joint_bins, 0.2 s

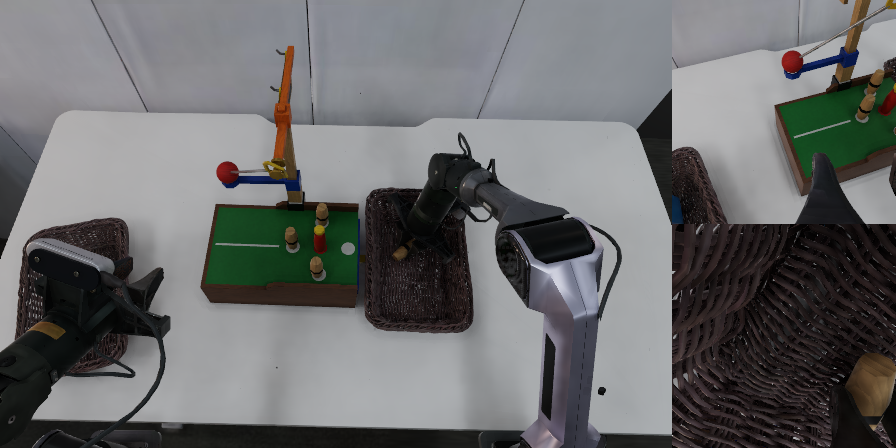R joints 13 130 -90 12 59 61, 388 -166 40, -14 21 -97, -81 -58 -1, 21. L joints -18 34 -31 -2 32 3, 219 231 320, 80 -27 -53, -33 -94 -1, 37. Camera -20 -15 884, 48 -1 -88, -1 -100 1

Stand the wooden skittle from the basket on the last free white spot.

128 123 127 127 134 130 0 128 128 128 128 128 128 97
